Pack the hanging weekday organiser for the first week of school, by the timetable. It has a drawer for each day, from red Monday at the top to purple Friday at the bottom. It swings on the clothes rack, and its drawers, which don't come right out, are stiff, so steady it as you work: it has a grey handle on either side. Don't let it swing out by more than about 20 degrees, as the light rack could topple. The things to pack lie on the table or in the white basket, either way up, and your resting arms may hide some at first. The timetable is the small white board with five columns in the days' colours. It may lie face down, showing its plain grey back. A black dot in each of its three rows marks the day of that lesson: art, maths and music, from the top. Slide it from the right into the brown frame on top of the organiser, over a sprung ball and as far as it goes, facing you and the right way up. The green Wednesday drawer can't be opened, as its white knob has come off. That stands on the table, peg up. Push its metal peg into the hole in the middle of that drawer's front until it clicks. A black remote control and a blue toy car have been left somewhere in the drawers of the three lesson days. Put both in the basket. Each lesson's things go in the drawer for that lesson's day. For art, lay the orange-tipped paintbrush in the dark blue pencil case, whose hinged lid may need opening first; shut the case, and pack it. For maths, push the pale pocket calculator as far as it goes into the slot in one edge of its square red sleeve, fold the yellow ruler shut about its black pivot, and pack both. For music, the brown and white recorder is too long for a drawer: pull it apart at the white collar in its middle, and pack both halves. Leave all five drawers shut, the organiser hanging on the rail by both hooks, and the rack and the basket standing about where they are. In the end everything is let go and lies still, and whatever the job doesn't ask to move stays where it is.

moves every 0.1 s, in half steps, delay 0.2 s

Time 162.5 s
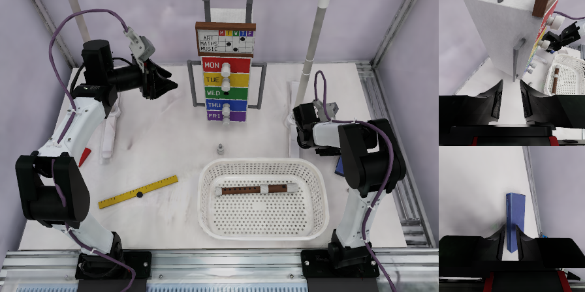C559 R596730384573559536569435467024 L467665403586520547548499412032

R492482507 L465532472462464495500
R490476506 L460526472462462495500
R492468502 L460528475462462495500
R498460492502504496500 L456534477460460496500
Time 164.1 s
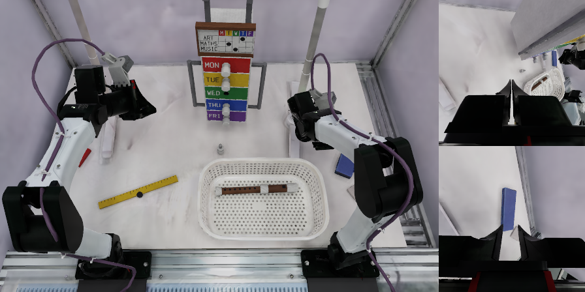C559 R587711379566563541575439474034 L451682390554553565583453470000

R451438464490464511500 L458540464460462496500
R443442462488460512512 L460540463460462496500
R437446460487456513512 L460540463461462497500
R436456459486456511509 L461538465461462497500
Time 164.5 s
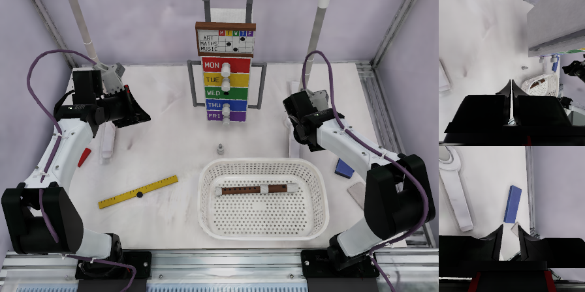C559 R578704375554569549582445487035 L446687387544563563585448492000

R437462460486458511500 L461538465461462497500
R438470462487460510500 L458538464460462496500
R439476467489460509500 L457540467459460497500
R438480469489462509500 L458540469459462497500
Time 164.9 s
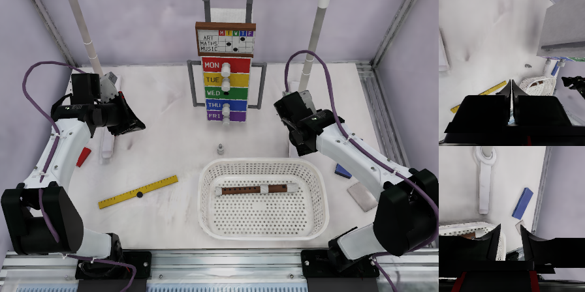C559 R566700371536576554587452508045 L442692382536573558584447514000

R437480472491462508500 L462540471460462498500
R435480476492464510500 L461538470460462498500
R433484477493464509500 L459534471460460498500
R431488481493464509500 L459530473461462497500
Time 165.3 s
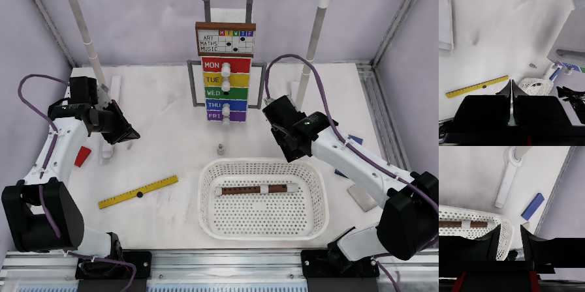C559 R554699367521581555587459529045 L437697377529582549578450537000

R430492483492464507500 L460530475463462496500
R427496487492464507500 L460530472461462497500
R425500491492464507500 L461532470460462498500
R422502493492464507500 L463530468460462498500
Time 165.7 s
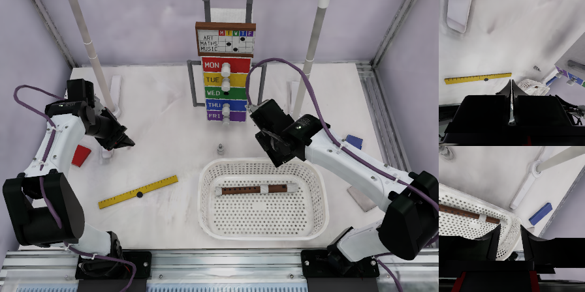C559 R542698364505584553582466546045 L432702374524589538570457557000

R416498496495464508500 L463530468460464498500
R408494501497462511500 L464528466460464498500
R403492501499460510500 L464528466460462498500
R431490506501470509500 L471522471467472499500
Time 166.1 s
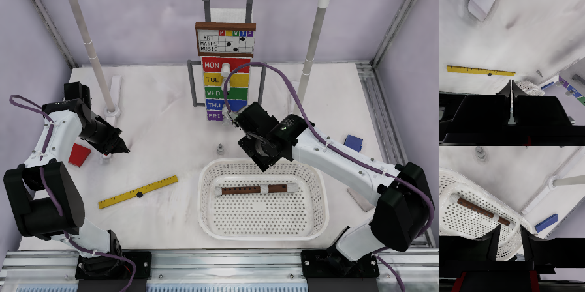C559 R530700361493588548574472561045 L428707370521594526558467574000

R430490507501470509500 L474518471469474499500
R427490506501470509500 L475516473469474499500
R437488507502474508500 L477512476475478501500
R426490504502470511500 L476514475472478500500
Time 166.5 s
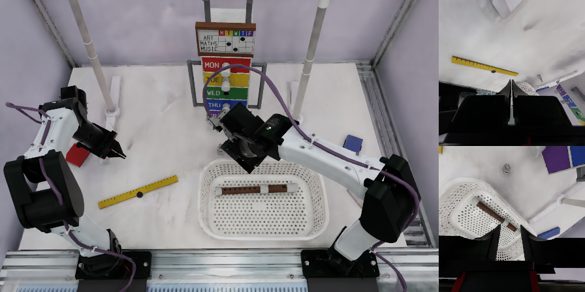C559 R518700360483589543565478573045 L424710367520597516548477585000

R424488505502468511500 L476516470471478498500
R411486506500462512500 L476516470471476498500
R400486508501460513500 L475516469469476499500
R409490503500460512500 L478512471472480500500
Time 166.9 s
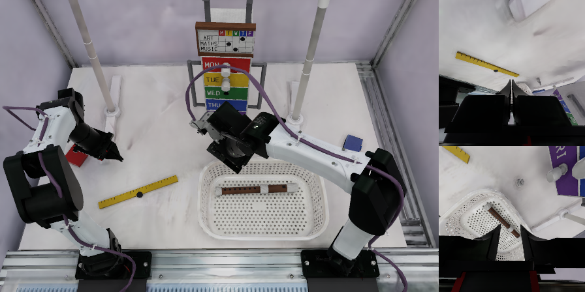C559 R507700360473589537555482582045 L422712365520598509539484591000

R419490504500462512500 L483510475475484501500
R428492503500464512500 L485508479479486501500
R429490505501464513500 L488506479481488500500
R429494502501464513500 L488504479484488500500
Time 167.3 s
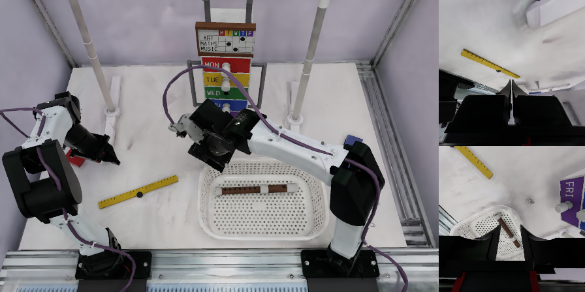C559 R494701359464588529540487591045 L419715363520598502532491595000

R429496502501464513500 L489504481484490500500
R431500501501464513500 L492502482484492500500
R433502500501464513500 L492502482484494500500
R436504501501464513500 L492502482487494501500
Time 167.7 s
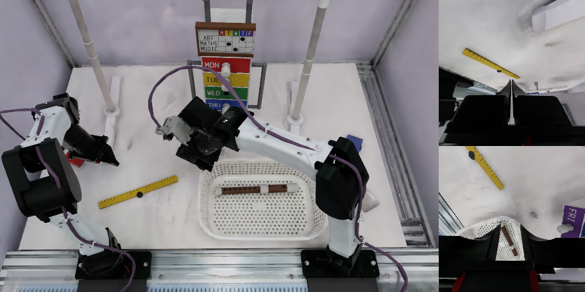C559 R484702359456587520527491596045 L419715362520598501528494596000

R437506500501464513500 L493500483487496501500
R436510498501462513500 L493500483487496501500
R438516497499460514500 L494500485489496502500
R440518496500460516500 L497500490493498500500
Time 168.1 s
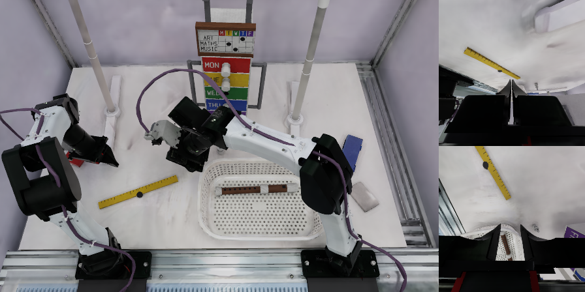C559 R475705359450586511513495599045 L418716362520598498527496596000

R444520496500462516500 L498500492
R452516498500466516500
R456512500500468516500
R460510503502470515500
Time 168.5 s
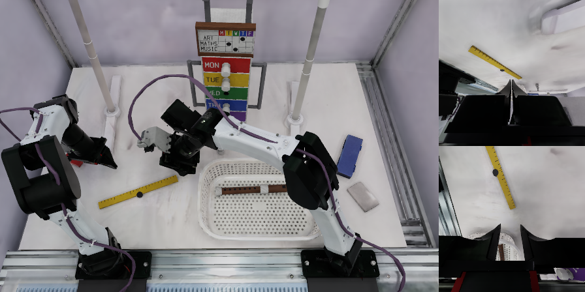C559 R469710358446584501499498600045 L418716360520598495525500597000

R463512503502472515500
R465514504502474515500
R467516503502474515500
R467518503500474516500
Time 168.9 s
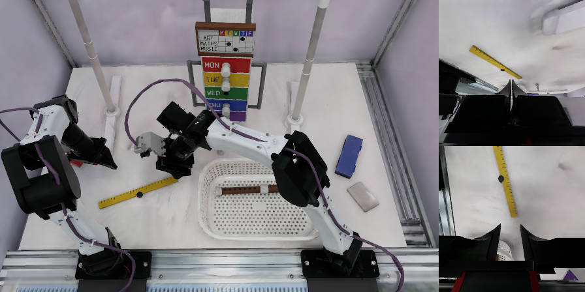C559 R463715357443582492486500599045 L417716360521598494525501597000

R467516503500474516500
R466518501499474514500
R467518499501476513500
R476508498503482512500
